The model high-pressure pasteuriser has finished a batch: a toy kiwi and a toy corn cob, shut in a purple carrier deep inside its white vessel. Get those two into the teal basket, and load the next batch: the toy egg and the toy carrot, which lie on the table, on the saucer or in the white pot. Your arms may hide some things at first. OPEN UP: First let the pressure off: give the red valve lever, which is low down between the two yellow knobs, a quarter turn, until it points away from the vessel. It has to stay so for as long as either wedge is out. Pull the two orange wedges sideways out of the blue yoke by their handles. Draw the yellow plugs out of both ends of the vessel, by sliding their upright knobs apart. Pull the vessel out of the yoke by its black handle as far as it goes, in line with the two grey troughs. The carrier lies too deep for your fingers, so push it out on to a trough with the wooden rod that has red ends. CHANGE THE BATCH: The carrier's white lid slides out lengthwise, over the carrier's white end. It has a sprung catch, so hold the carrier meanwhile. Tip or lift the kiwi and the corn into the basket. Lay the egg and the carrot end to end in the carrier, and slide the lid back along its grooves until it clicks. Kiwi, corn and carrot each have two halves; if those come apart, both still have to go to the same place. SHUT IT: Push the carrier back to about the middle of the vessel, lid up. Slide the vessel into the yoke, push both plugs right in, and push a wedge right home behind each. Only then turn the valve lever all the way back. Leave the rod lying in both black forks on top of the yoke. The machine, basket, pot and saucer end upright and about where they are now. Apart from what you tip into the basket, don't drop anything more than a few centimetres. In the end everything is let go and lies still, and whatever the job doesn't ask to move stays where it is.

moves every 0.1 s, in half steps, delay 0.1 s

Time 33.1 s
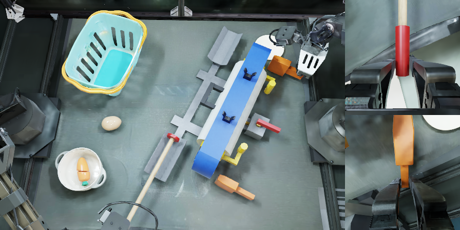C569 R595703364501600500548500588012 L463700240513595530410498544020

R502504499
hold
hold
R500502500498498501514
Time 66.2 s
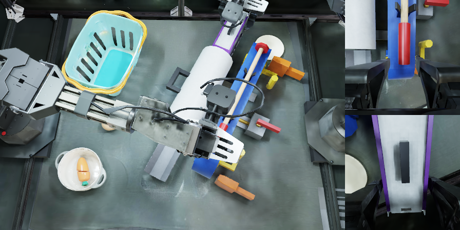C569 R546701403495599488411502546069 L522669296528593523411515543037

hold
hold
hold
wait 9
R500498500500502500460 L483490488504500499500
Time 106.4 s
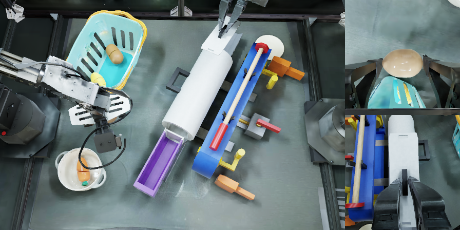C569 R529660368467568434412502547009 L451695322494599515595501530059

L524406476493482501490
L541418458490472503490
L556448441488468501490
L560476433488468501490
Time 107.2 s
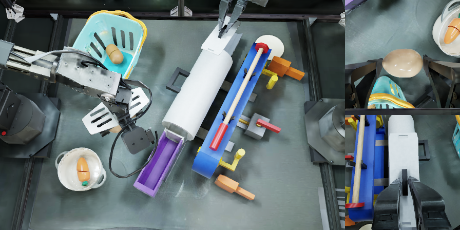C569 R529660368467568434412502547009 L466679308486599501578510562059

L552496440490476500490
L557494436488474501490
L549494442490478500490
L552492440490476500490
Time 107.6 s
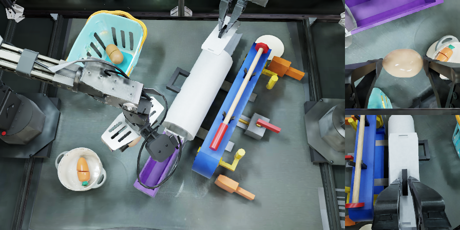C569 R529660368467568434412502547009 L473680300484599494567515573059

L552492440490476500490
L549492442490478500490
L531492458492488499490
L523502467494492499490
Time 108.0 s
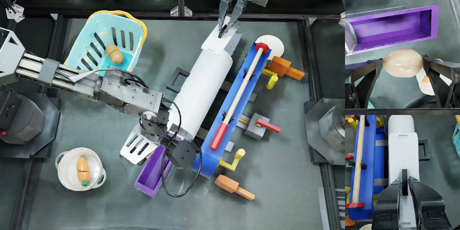C569 R529660368467568434412502547009 L481680292484598487554520582059

L520510474496492498490
L519512475495492496490
L517508477495492496490
L514506479495494496490
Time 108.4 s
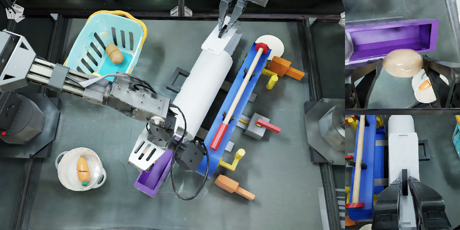C569 R529660368467568434412502547009 L484683289483597484548523585059

L514502482496496495490
L514502482496496495490
L513502485498496497490
L515500483498496497490
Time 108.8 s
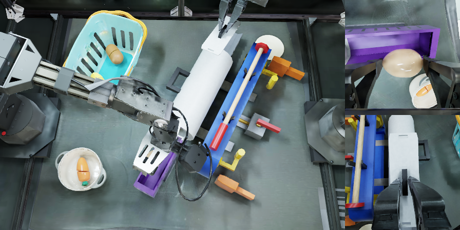C569 R529660368467568434412502547009 L486686287484597481544524587059

L512496486
L507492487
L506488488498502494490
L505488491
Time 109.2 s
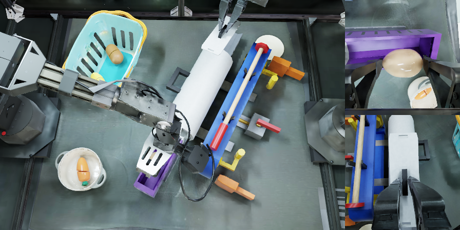C569 R529660368467568434412502547009 L487687287483597481542525587059

L504486492
L502488493
L502488493
L503490498
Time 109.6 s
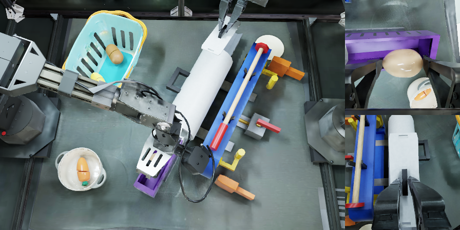C569 R529660368467568434412502547009 L487687286484597480542525587059

L503488498
L502494499
L500496500
hold
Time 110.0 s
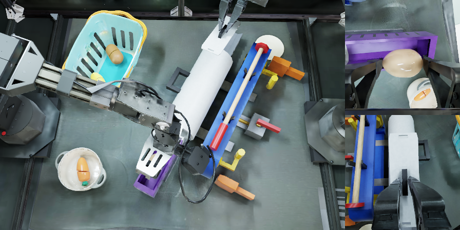C569 R529660368467568434412502547009 L487686286485597480543524587059

hold
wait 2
L497512500
L494526495
L489536493
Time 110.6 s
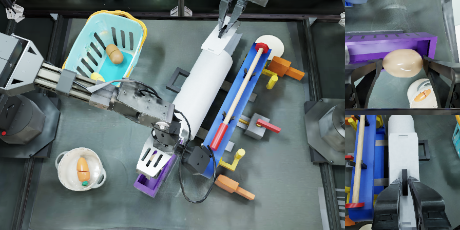C569 R529660368467568434412502547009 L488686286486597480543524587059

L484542492
L484544492
L485546494
L487548493501500507490
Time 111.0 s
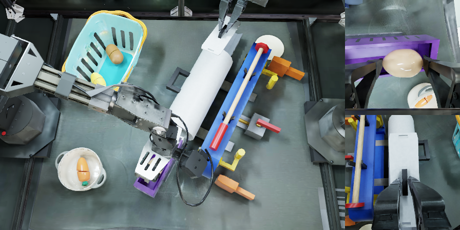C569 R529660368467568434412502547009 L487690284488597479544524587059

L487552493501500507490
L487554493501502507490
L487554493501502507490
L489542496502500506490
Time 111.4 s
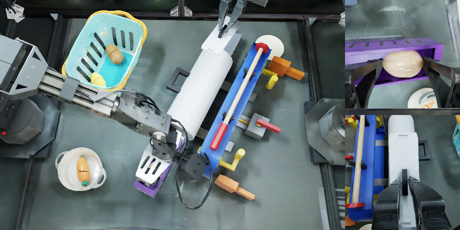C569 R529660368467568434412502547009 L487695283488597479544524587059

L486532498503500508490
L486526501503500508490
L486524501502500509490
L485524504502500509514
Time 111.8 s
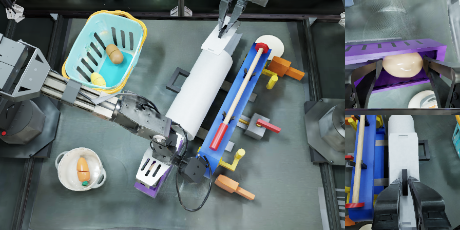C569 R529660368467568434412502547009 L487697282488597479544524586059

L487522503501498507509
L490518503502498506507
L494510502
L497506502
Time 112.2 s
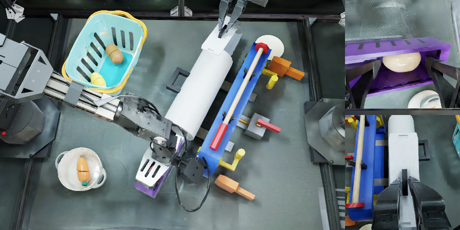C569 R529660368467568434412502547009 L486699282486597479544525587067

hold
hold
hold
L504484505
L506464508
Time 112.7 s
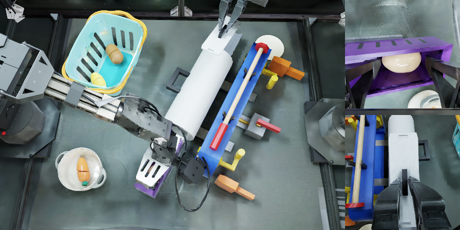C569 R529660368467568434412502547009 L485700282485597480543525587067

L513438513
L521414517
L511392524497504490500
L499380531497508487500
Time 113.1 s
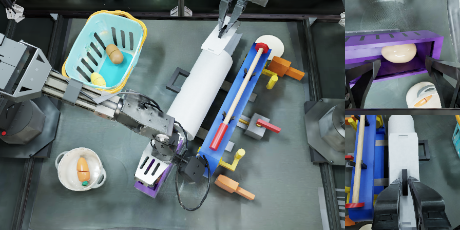C569 R529660368467568434412502547009 L485693284482596481544525586067

L468412525499520483500
L447446516501528482500
L449476509501524484500
L441486503502526486500
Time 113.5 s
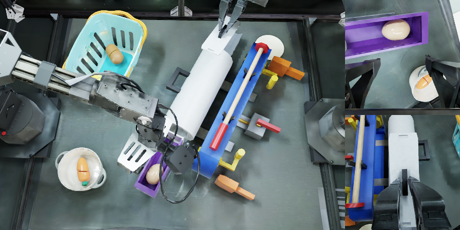C569 R529660368467568434412502547009 L477681288487598483556521580067

L432490500501530484500
L440492501500526487500
L439492499500528487495
L431494503502530486495
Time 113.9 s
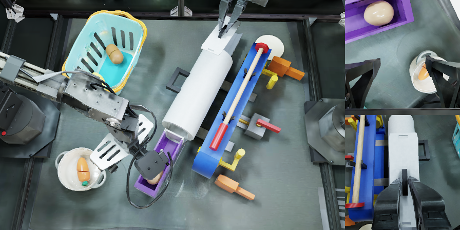C569 R529660368467568434412502547009 L467680288490598485568518571066

L441494503500526487500
L439496499500526487500
L431498503502530486500
L440498501501526489500
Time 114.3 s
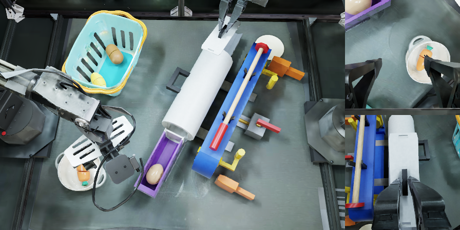C569 R529660368467568434412502547009 L456680289494599487579512560063

L438498502501528489495
L431500503503530488495
L440502501501526489500
L444518500503524490500
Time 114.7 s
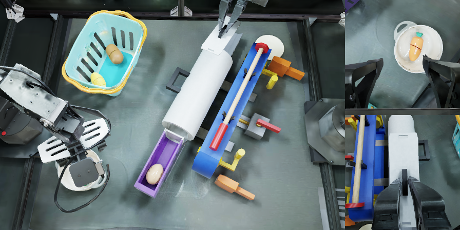C569 R529660368467568434412502547009 L444680289499599489589505545059

L447536503501524492500
L450540501501522492500
L470542501501514494500
L487542500500508497500
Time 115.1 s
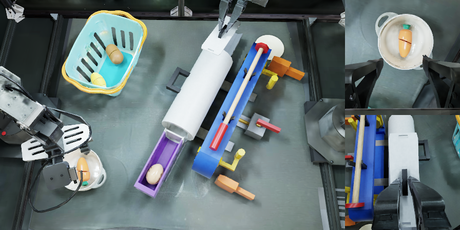C569 R529660368467568434412502547009 L435685290503599490594500534058

L497542500
L500538500
L500532500
L498528501
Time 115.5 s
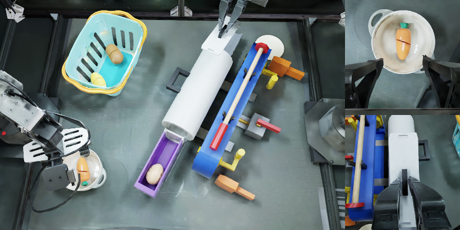C569 R529660368467568434412502547009 L434691290505599489595499532058

L499524498
L499524498
L499524498
L497522500
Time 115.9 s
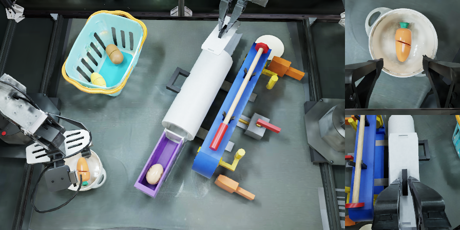C569 R529660368467568434412502547009 L433694290505599489595499532058

L499516498
L499510498
L500506500
L498506501
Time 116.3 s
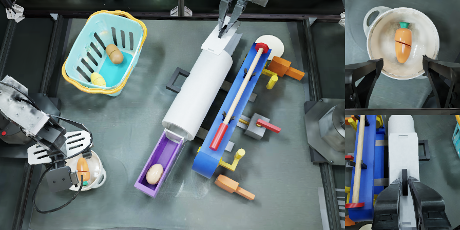C569 R529660368467568434412502547009 L433696290505599489595499532058

L500506500
L500506500
L498506501
hold
hold
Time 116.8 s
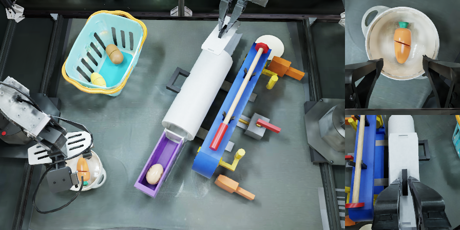C569 R529660368467568434412502547009 L433696290504599490595500531058

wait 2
L500516500507500502491
L499528498511500504491
L500536497512500503489
L500538497512500503494
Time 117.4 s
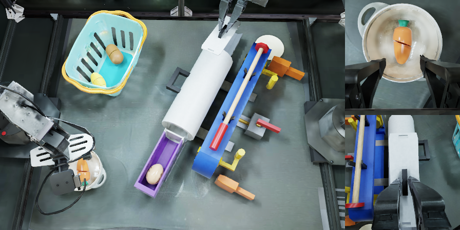C569 R529660368467568434412502547009 L433700290502600494595500531049

L502536499508500501494
L500536497
L502536499502500499495
L499536498
